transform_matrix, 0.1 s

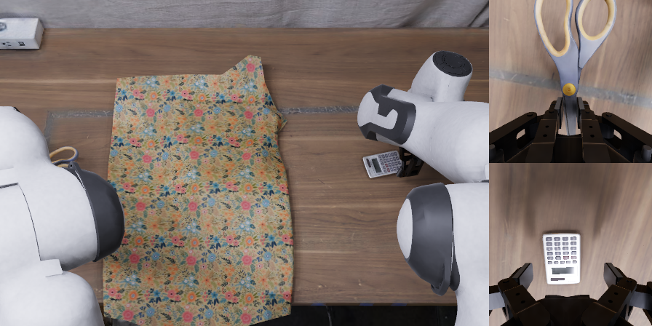R 606 -313 59, -3 6 -100, -98 -19 1, 85. L 567 516 90, 2 -13 -99, -99 -16 1, 16. Camera 35 32 1146, 46 -1 -89, -1 -100 0
right matrix: 0.187 -0.982 -0.027 0.606 -0.980 -0.188 0.065 -0.313 -0.069 0.014 -0.998 0.059; gripper: 0.085
left matrix: 0.160 -0.987 0.017 0.567 -0.978 -0.161 -0.134 0.516 0.135 0.005 -0.991 0.090; gripper: 0.016

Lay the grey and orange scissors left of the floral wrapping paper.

right matrix: 0.205 -0.979 -0.002 0.618 -0.979 -0.205 0.002 -0.321 -0.002 0.002 -1.000 0.031
left matrix: 0.178 -0.984 -0.005 0.569 -0.984 -0.178 -0.022 0.529 0.021 0.009 -1.000 0.064; gripper: 0.000
